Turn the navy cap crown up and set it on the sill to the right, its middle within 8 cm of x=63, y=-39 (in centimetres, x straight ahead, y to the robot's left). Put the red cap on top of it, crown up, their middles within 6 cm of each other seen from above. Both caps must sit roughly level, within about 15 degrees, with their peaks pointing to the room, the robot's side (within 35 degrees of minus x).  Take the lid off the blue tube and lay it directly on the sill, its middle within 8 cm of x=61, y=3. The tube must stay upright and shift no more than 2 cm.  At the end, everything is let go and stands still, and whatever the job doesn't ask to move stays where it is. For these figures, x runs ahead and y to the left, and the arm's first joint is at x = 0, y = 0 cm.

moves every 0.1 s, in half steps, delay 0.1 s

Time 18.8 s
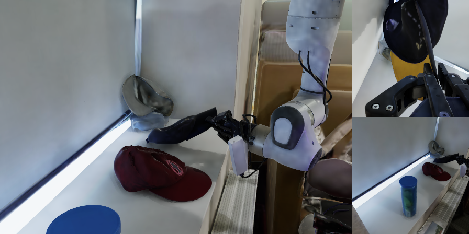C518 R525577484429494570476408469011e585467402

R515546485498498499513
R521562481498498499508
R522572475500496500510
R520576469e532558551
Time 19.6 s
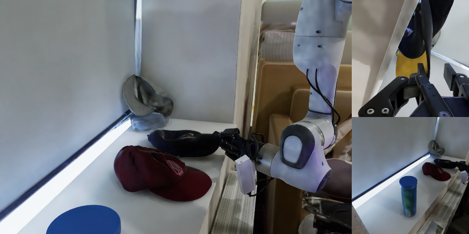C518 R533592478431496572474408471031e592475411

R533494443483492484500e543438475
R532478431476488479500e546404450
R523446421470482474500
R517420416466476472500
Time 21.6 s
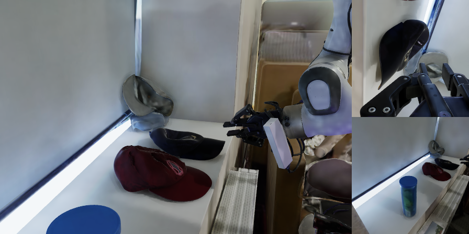C518 R536575458422531554458410491026e602445383

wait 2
R475492492499486493500
R451482481499470487500
R431472477497458481507
R419462480498454480507
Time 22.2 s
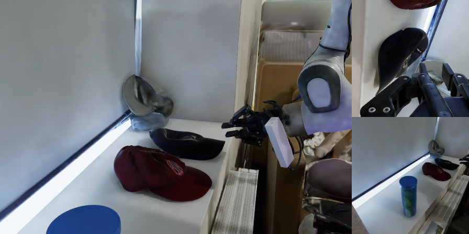C518 R532574455417536544455412486027e602443381

R415460481498452480509
R414464478498452480500
R416470477501452478506
R418476478501454477500
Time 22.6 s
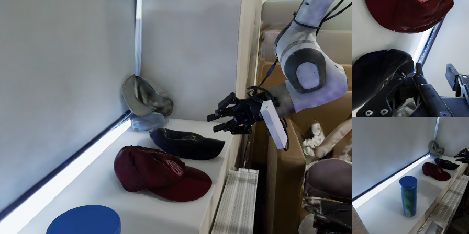C518 R522569451413544524451416476037e601441377

R417482480504456476507
R414486483507458475505
R413490484512458472508
R413494484514458473505
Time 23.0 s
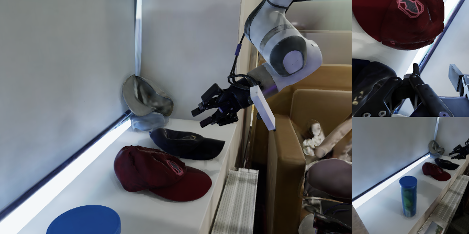C518 R511564447417556505447425461045e598441374

R413498484514458471508
R412502486513458471505
R408510491514460471508
R407518495515462470505
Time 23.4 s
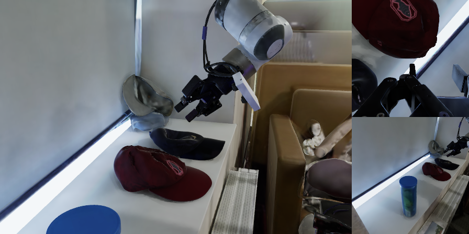C518 R499560444429570492447440440054e594441373

R402528501518466469510
R398534504521468467507
R395540511522470468511
R393544515523470466506
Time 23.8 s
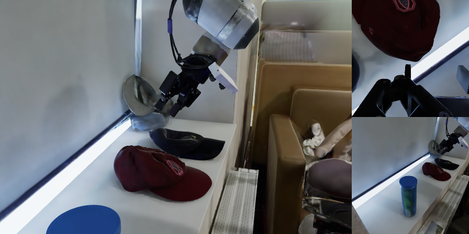C518 R486559443444583491450458424066e587444374

R395556520522474468510
R397564527522478468505
R415566526516484474500
R422576530516488474504
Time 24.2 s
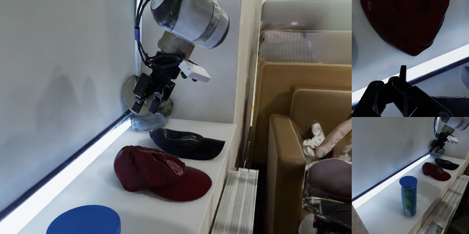C518 R474560444457590497454475415076e579449375

R430582531513490475500
R437582530513490475500
R449576522507492479500
R460574518504492480500
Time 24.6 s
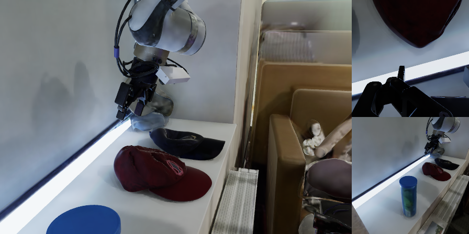C518 R462566448467594506456490411080e568457376

R472570514501494483500
R481568514501494483500
R487566510498496484500
R491562507498496484500
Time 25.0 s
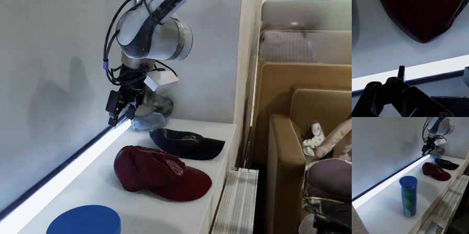C518 R458570450471595510458496410080e562462376

R491560505497496486500
R492560503497496486500
R495560502497496486500
R497558501496496485500
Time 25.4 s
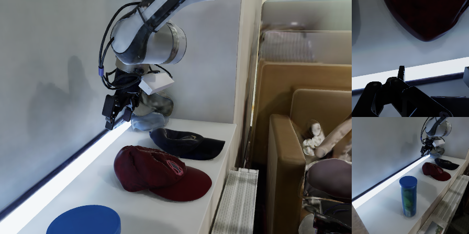C518 R456572451473595512458499409080e560465376

R502554501495498487500
R504550500494498489500
R507546499493498491500
R510546498493498491500
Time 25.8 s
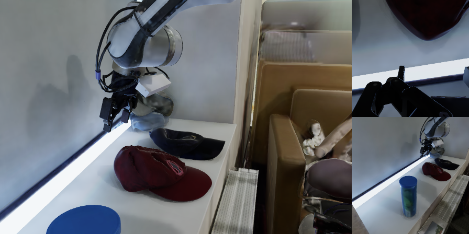C518 R454573451474596512459501409080e558467377

R511546496493498491500
R511546496493498491500
R508540497495498491500
R504528500496498494500
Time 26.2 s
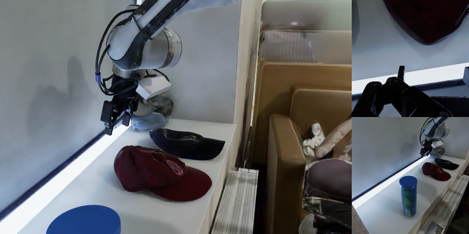C518 R455577451476597511459500409080e557468377

R501512503
hold
R500494500
R503494499
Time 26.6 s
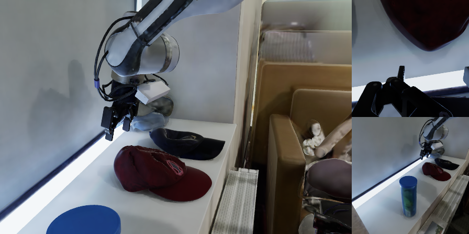C518 R455580451479597510459500409080e556471378

R503496499
R505498498
R505498498
R503498497
R502498494
